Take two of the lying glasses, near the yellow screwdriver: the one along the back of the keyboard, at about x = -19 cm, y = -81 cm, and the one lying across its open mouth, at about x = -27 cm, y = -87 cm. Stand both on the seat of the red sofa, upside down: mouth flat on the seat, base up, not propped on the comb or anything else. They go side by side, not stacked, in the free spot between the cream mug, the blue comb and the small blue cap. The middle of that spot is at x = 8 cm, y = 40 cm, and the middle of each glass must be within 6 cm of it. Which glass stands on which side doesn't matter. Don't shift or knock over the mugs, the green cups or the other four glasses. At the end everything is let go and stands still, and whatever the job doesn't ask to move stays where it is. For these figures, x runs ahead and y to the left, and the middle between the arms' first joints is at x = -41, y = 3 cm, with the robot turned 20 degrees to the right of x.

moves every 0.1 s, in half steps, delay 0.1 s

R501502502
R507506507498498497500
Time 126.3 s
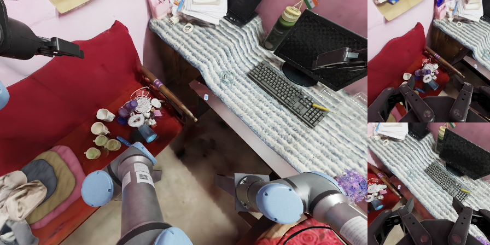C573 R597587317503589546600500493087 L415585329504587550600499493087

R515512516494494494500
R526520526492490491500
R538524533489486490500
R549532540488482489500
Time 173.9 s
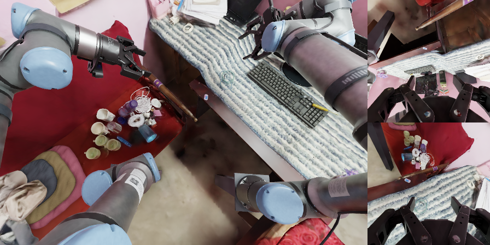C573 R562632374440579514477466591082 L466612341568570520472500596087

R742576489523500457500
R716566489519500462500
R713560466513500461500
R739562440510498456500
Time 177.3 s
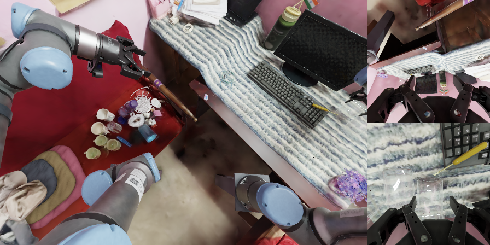C573 R705676321508600505448500586077 L466612341568570520472500596087

R501520502
R501520502
R500514500
R498512501
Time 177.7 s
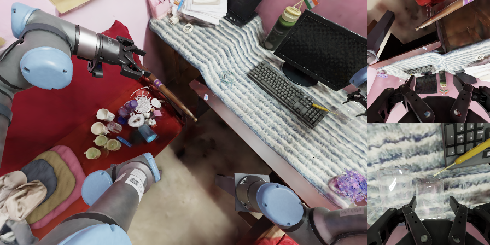C573 R705679322508600505448500586077 L466612341568570520472500596087

R498514501
R499516503
R499514503
R498508501
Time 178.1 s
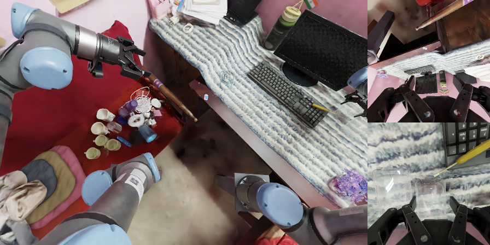C573 R705681322508600505448500586077 L466612341568570520472500596087

R497508502
R497508502
R498510504
R499508503
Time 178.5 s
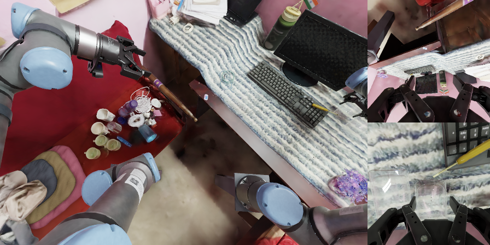C573 R705683322508600505448500586077 L466612341568570520472500596087

R499508503
R499506503
R499504503
R499504503
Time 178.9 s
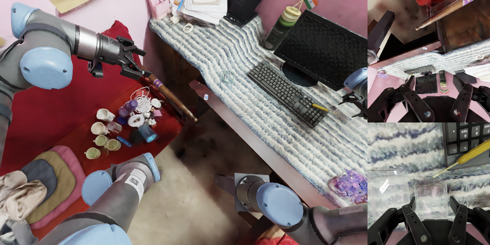C573 R705684323508600505448500586077 L466612341568570520472500596087

R498506501
R498506501
R498506501
R499506503
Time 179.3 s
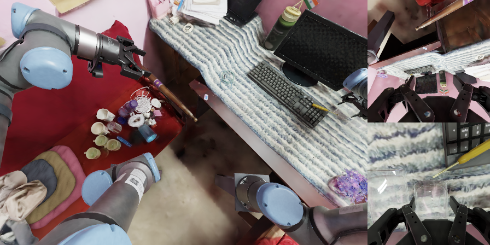C573 R705685323508600505448500586077 L466612341568570520472500596087

R499508503
R500506500
R500506500
R500506500
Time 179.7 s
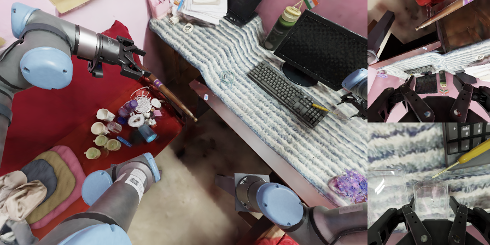C573 R705686323508600505448500586077 L466612341568570520472500596087

R500506500
hold
hold
R500500500500498500460
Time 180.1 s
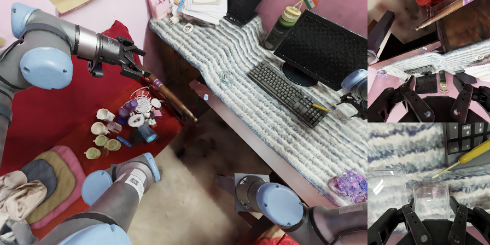C573 R705686323508600505448500586077 L466612341568570520472500596087

R500502500500498500460
R500500500500500500460
R500500500500500500460
R499500498500500500460
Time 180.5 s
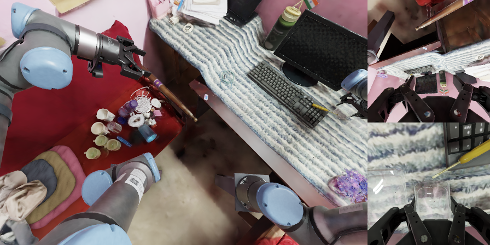C573 R705686323508600505448500585071 L466612341568570520472500596087

R499502498500500500460
R499500498
R499500498
hold
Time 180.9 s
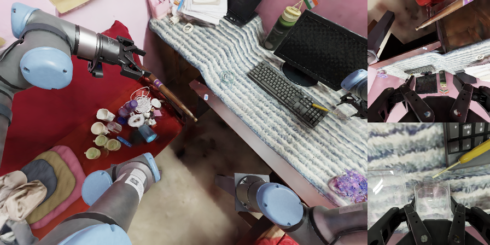C573 R705686323508600505448500585071 L466612341568570520472500596087

hold
R499486498
R499470498
R498442501
R499420503
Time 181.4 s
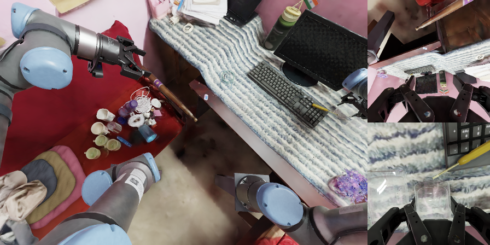C573 R704684323508600504448500585071 L466612341568570520472500596087

R490402495
R481394488
R464390480
R456392476
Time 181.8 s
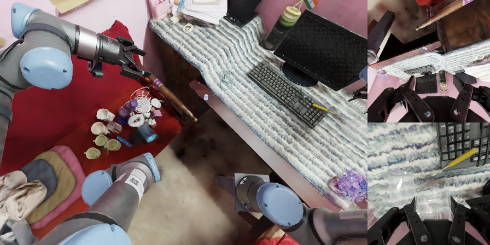C573 R702667321508600504448500585071 L466612341568570520472500596087

R452404473
R458418475
R469444482
R478460488
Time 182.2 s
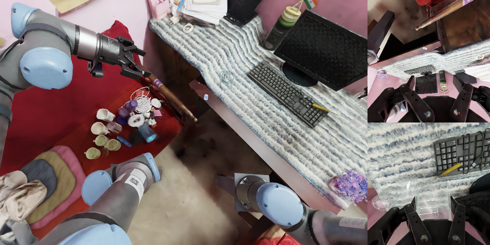C573 R694651317508600505448500585071 L466612341568570520472500596087

R490480495
R496488498
hold
hold
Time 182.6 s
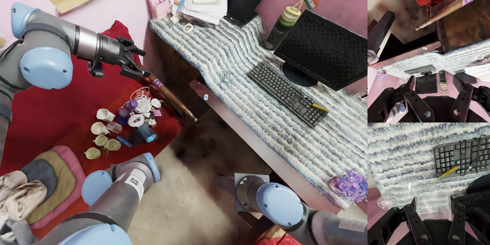C573 R692648315508600505448500585071 L466612341568570520472500596087

hold
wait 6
R495500508
R480500525502500503490
R458500553506502506490
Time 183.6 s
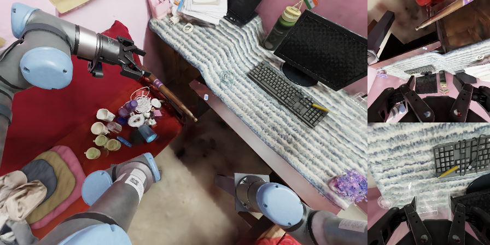C573 R692647316508600505448500585071 L466612341568570520472500596087

R433500581508504509490
R407502604511506510490
R381500623511508514490
R353498634513508518490
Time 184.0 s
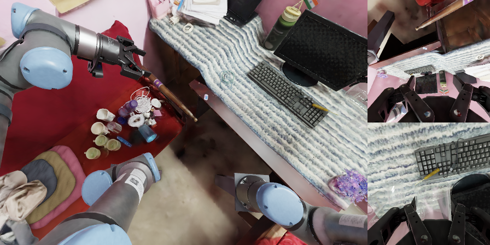C573 R679647331503599510451493587071 L466612341568570520472500596087

R325496639511510521490
R299494639511510524490
R276492633508510528490
R255488622505510530490
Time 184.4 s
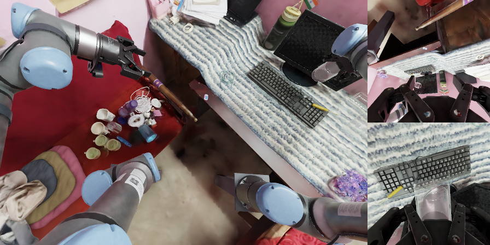C573 R647645356491598518458480588071 L466612341568570520472500596087

R235486604502508532490
R217484585496508535490
R207480561493508538490
R201480533488508536490
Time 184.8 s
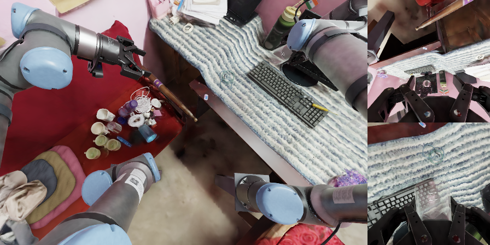C573 R598642374471594519468472590071 L466612341568570520472500596087

R203474506484506534490
R210476480478502533490
R221476457474502530490
R236474438472500527490
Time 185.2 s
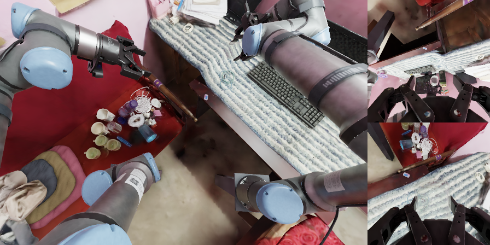C573 R545637375452587511477476594071 L466612341568570520472500596087

R256472422470500524490
R281474412468498520490
R306476407470498517490
R332478407473496513490
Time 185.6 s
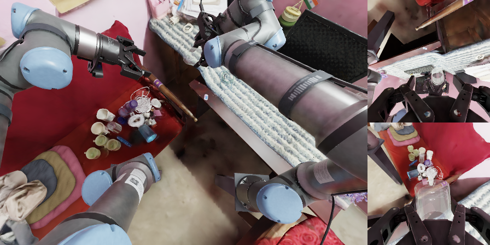C573 R501631361440580495479490597071 L466612341568570520472500596087

R363482414476496511490
R393486425478498507490
R424488444484498505490
R453494463489498502490
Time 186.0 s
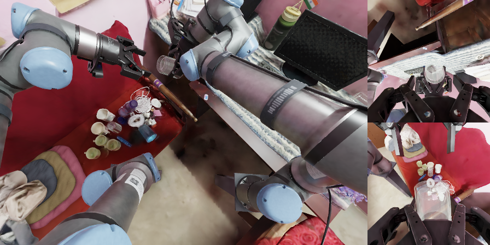C573 R477628346435574483478503597071 L466612341568570520472500596087

R480498484
R492502495
R499504498
hold
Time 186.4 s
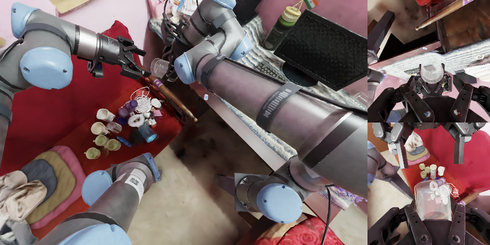C573 R473627343435573480477506597071 L466612341568570520472500596087

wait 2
L504504500
L510508501
L518514503501498502500
L521516503
L524520504500498500494
L522520505500500500494
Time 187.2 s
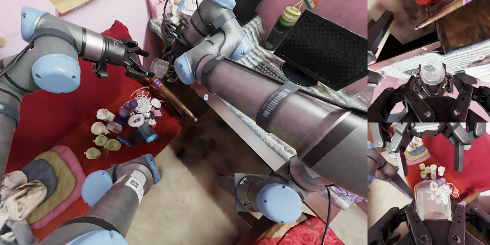C573 R473627343435573480477506597071 L469615342567571521471500596087

L523522507500500500492
L522522505
L518520503
L514516503
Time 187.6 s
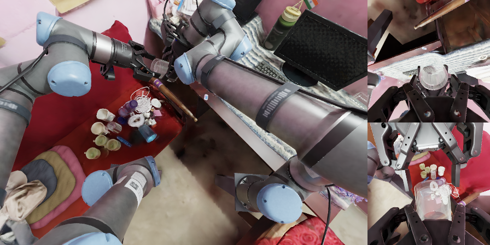C573 R473627343435573480477506597071 L473618343567571521471499596079

L509510504
L507508503
L503504501499500498460
L502502499499500498460
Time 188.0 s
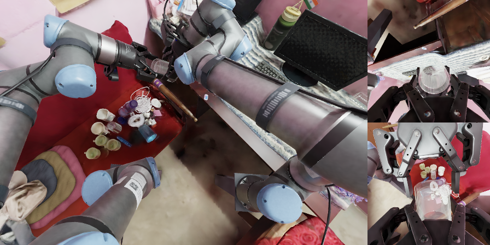C573 R473627343435573480477506597071 L475620343567571521471499596079

L502500499500500500460
L500500500500500500460
L500500500500500500460
L500500500500500500460
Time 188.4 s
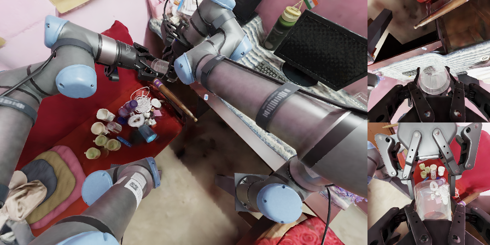C573 R473627343435573480477506597071 L475620343567571521471500596067

R500500500500500500515
R500500500500500500515
R500500500500500500515
R500500500500500500510
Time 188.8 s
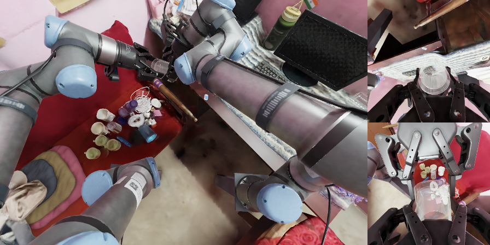C573 R473627343435573480477506597081 L475620343567571521471500596067

R507490503 L489488498
R512480504 L479476492
R526462507 L458454489
R533452510 L445442485
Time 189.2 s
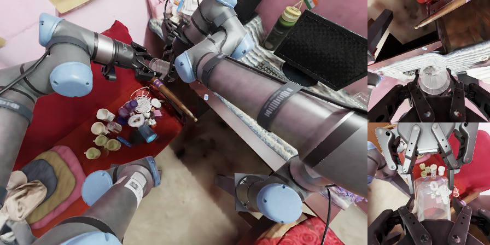C573 R475626343435573479477507597085 L473618342567571520471500596067

R542438514 L429426481500500507490
R546434516 L424418477497500514490
R550426516 L416410475495500522490
R553424516 L413408475493500526490
